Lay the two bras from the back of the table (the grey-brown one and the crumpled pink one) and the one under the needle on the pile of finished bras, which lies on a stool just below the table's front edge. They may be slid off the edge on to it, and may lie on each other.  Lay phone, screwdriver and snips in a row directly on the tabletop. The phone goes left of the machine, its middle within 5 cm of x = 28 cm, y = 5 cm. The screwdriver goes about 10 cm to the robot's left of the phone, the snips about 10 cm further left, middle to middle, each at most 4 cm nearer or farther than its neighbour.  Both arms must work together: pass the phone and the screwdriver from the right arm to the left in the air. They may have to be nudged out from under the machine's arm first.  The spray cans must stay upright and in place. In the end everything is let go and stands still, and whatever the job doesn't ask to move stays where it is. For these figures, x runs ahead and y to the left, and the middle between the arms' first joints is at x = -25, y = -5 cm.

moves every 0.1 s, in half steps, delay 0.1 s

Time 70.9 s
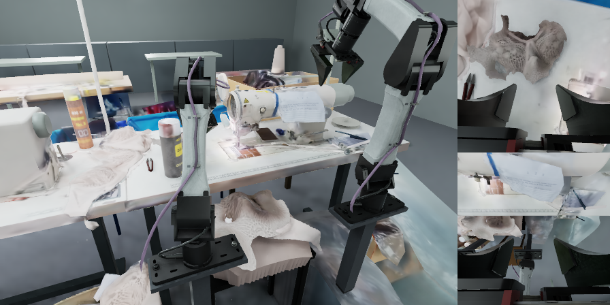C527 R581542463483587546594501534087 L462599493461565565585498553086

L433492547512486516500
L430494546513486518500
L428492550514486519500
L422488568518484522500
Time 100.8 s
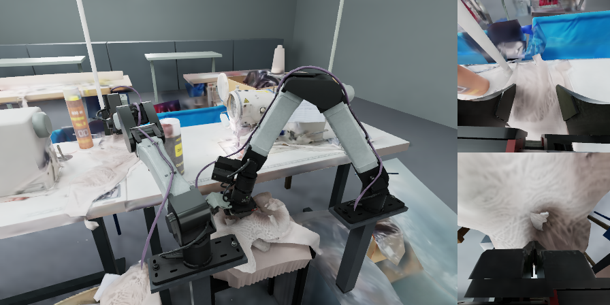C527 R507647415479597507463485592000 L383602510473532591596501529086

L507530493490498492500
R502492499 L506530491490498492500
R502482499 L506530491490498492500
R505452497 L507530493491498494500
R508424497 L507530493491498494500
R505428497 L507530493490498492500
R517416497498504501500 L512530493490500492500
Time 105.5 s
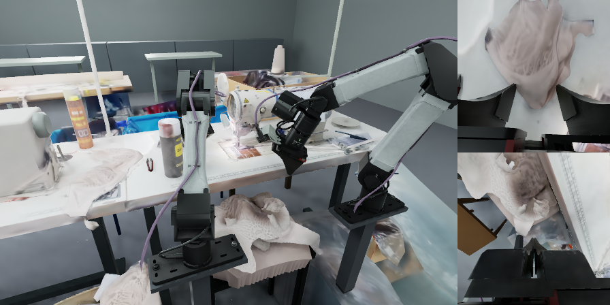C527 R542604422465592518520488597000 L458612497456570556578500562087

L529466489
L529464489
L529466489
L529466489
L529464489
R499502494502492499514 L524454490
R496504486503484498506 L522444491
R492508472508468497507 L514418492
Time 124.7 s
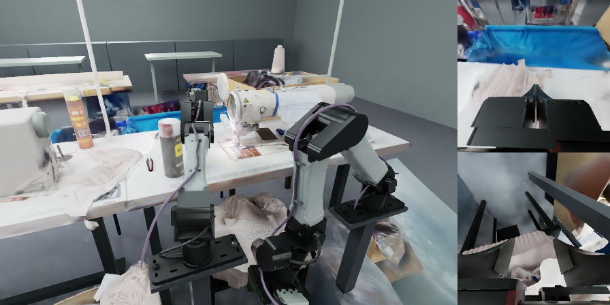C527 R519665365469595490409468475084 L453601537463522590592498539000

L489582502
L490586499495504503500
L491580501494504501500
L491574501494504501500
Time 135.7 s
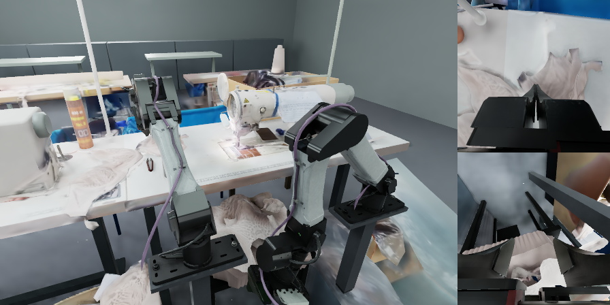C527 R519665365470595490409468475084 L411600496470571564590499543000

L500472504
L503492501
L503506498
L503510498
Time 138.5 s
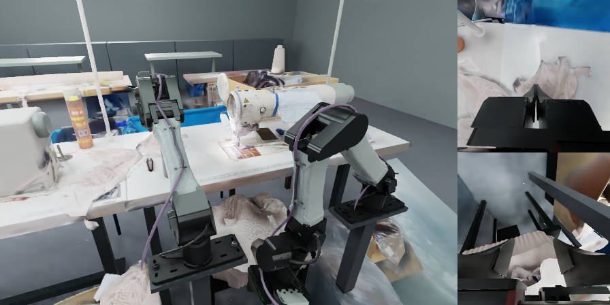C527 R519665365470595490409468475084 L413598500469566568591499542000

L493570500496494498500
L492568503496494498500
L493566500494496499500
L494564499494496499500
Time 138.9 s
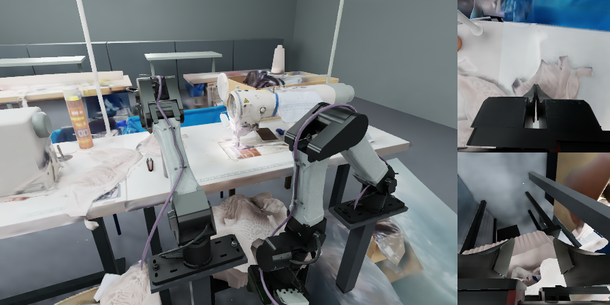C527 R519665365470595490409468475084 L413600500469566569591498542000

L494562499494496499500
L493562497494496499500
L493562497494496499500
L495556496493496497500
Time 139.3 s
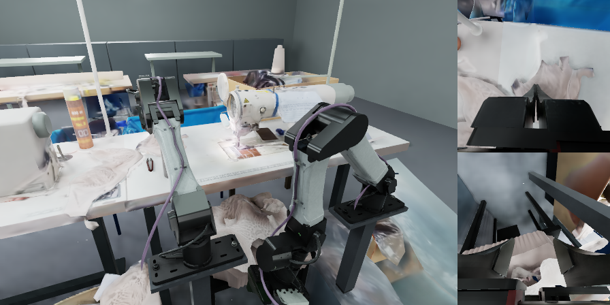C527 R519665365470595490409468475084 L413602501469566569591499542000

L495538496494496499500
L497520495
L499518494
L500518493
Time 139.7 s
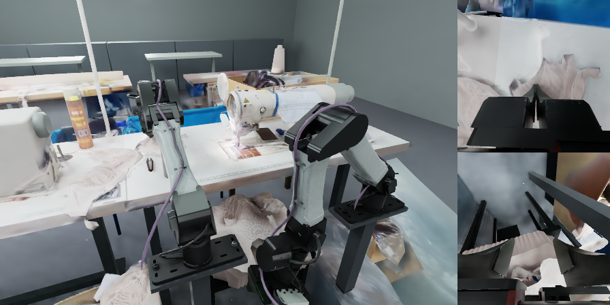C527 R519665365470595490409468475084 L413605501468566568590499543000

L500518493
L502516492
L507516489493498497500
L513516487492498495500
L531516481487496494500
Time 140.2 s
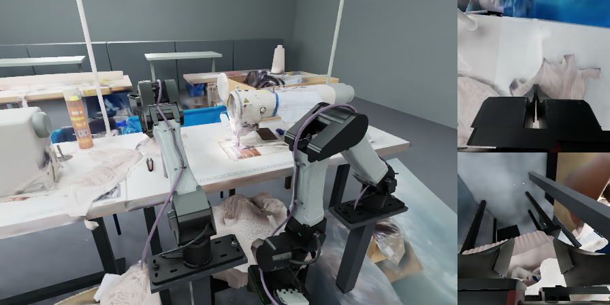C527 R519665365470595490409468475084 L413606501467566568590499544000

L547518473482496490500
L570518465475494487500
L590518455472494482500
L608518446467496478500
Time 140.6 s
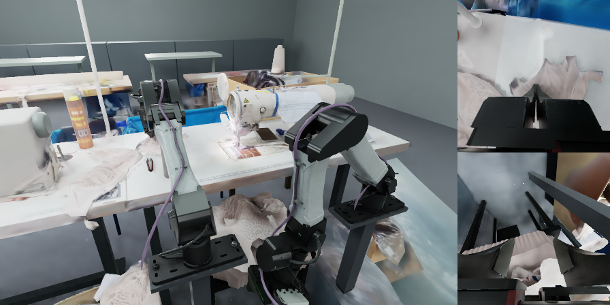C527 R519665365470595490409468475084 L413606501462566565587501550000

L622520438461498472500
L624520430459498472500
L618520421459496472500
L614520414459496472500
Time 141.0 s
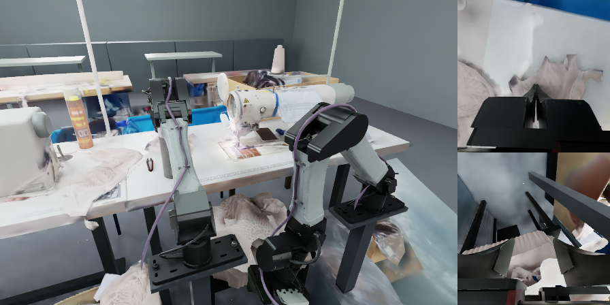C527 R519665365470595490409468475084 L423606500462571560585500553000

L614520410459498472500
L610520405459498472500
L603520405460498473500
L587518410462500477500
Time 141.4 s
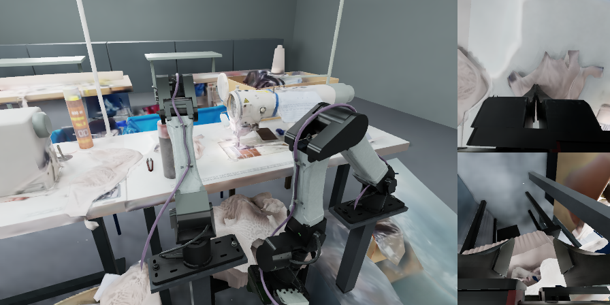C527 R519665365470595490409468475084 L436606496466578552583499556000

L579516415465500477500
L571516418466500479500
L569514419468502480500
L568512424469504481500
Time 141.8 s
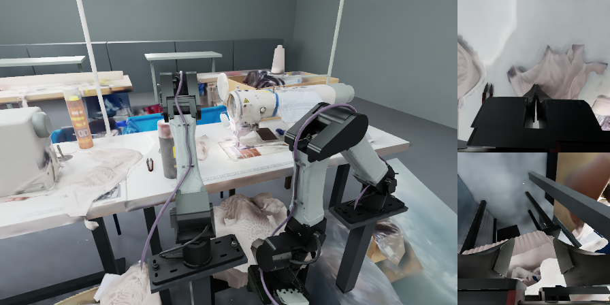C527 R519665365470595490409468475084 L442607492467583546581499559000

L568510427471504480500
L561508436475506483500
L558508435475506483500
L560506437475506483500
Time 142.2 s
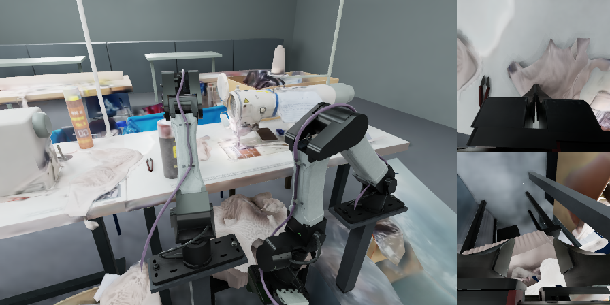C527 R519665365470595490409468475084 L445607489468585543580500560000

L562506437475506483500
L559504440475506483500
L555504442478506483500
L550504445479506485500
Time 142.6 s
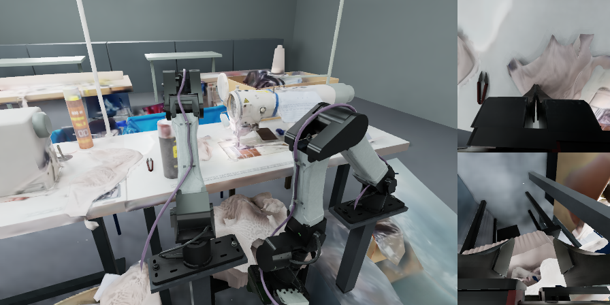C527 R519665365470595490409468475084 L447608487469586541580500560000

L547504447480506484500
L545502448480506484500
L546502450480508484500
L546502450480508484500
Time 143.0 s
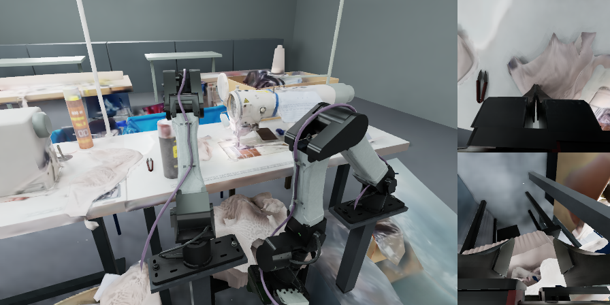C527 R519665365470595490409468475084 L447608487469586540579500561000

L545502451482508486500
L545500451482508486500
L525490472490504492500
L505480497500500500500
L501476502504500502500
L502450503507500503500
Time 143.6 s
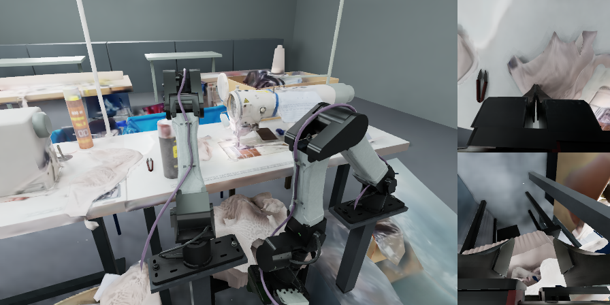C527 R519665365470595490409468475084 L447608487469586540579501561000

L502424503508498505500
L499398510514496508540
L496376519519496512540
L483386537529492520540
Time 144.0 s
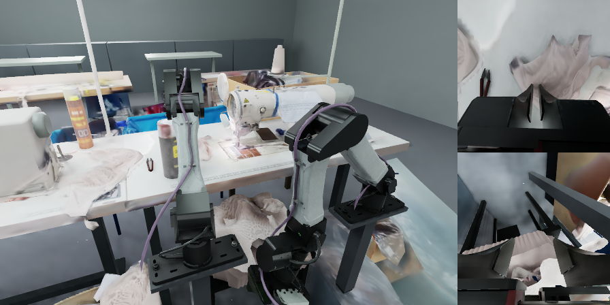C527 R519665365470595490409468475084 L447606487467586540579501562012

L472398553536488527540
L461418569543482532540
L454424585550482535525
L463436573543486527507
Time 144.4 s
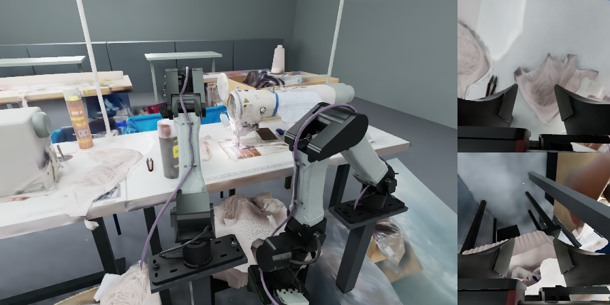C527 R519665365470595490409468475084 L443598494455576547575504566082

L465458564535488523500
L470468557529490520500
L471470556528492518500
L475460554527494516500
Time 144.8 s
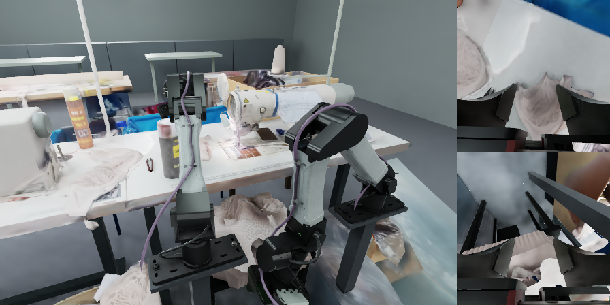C527 R519665365470595490409468475084 L439599500446566552571504570086

L478442552528494515500
L480430548527496514500
L485436540525498513500
L487440536522498512500
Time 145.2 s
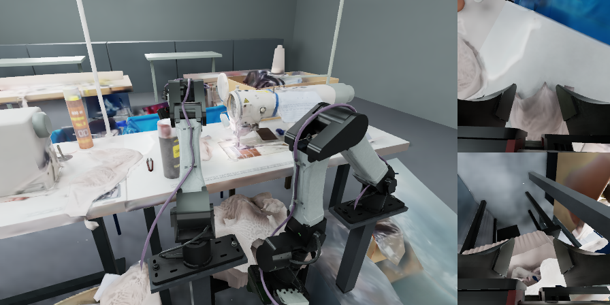C527 R519665365470595490409468475084 L436604505440560553568503573086

L487442536521498511500
L487444536519500512500
L490442532519500512500
L492436529518502510500
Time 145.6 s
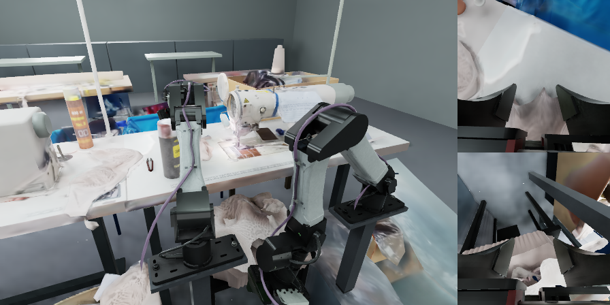C527 R519665365470595490409468475084 L435605508438557553566503575086

L494432525517502508500
L496432524516502507500
L498432523516502507500
L497434521516502507500
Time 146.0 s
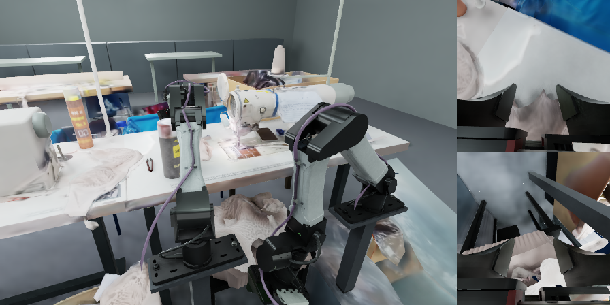C527 R519665365470595490409468475084 L434605508437556553566503575086

L498444515513502506500
L500452512509502504500
L501458509508500502500
L501462506508500502500
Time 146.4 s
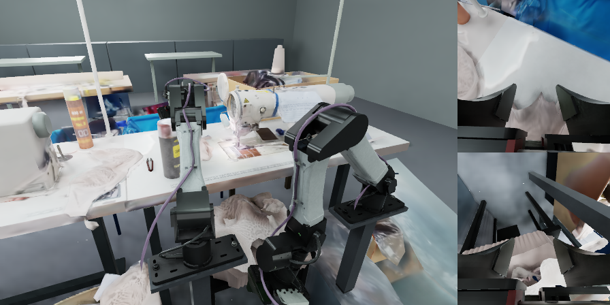C527 R519665365470595490409468475084 L434601511436553556567502574086

L500476500
L501486497
L500486496
L500488496
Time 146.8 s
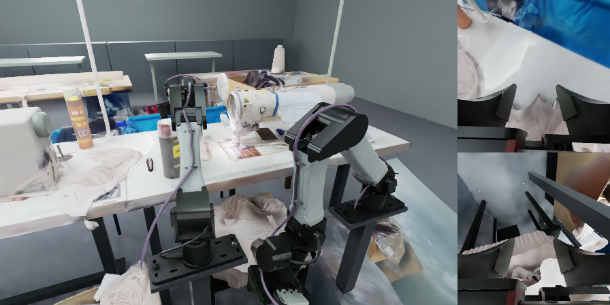C527 R519665365470595490409468475084 L434599512436551557567501574086

L501492494
L500498496
L501506497
L499510498
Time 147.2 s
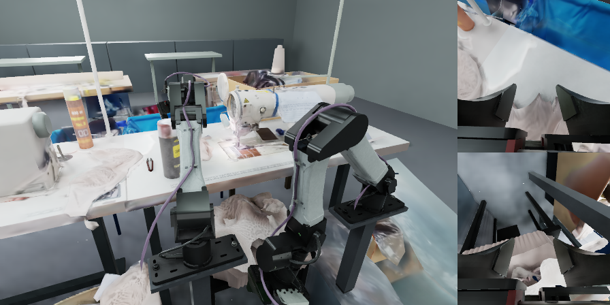C527 R519665365470595490409468475084 L434597511436550558567500574086

L499510498
L500508500
hold
hold
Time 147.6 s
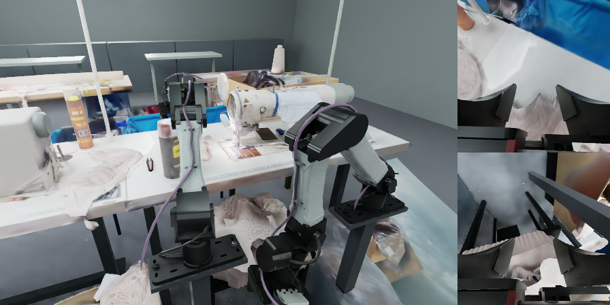C527 R519665365470595490409468475084 L434597511436550558567500574086

hold
L498510501
L498518501499500498500
L497540502497500495500
L497562502494500494500
L496582500493500493500
L494604501490500492500
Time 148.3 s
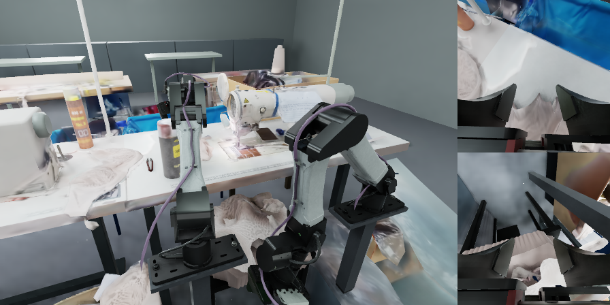C527 R519665365470595490409468475084 L434597511436550558567500574086

L504612491484504486500
L514618482479506482500
L535604462472512475500
L551588447466514469500
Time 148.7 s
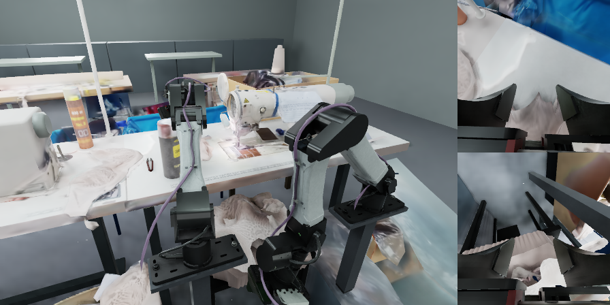C527 R519665365470595490409468475084 L435603511438553558568500573086

L562574430462516465500
L566546428464516466500
L561542428465516470500
L558542435467514474500
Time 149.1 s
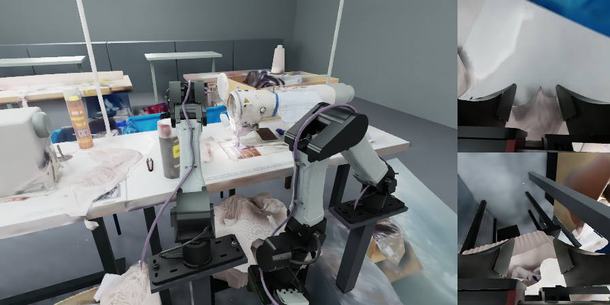C527 R519665365470595490409468475084 L440608505447565555572499570086

L557540441471514476500
L555538442472512478500
L552534444473512479500
L552536451474512481500
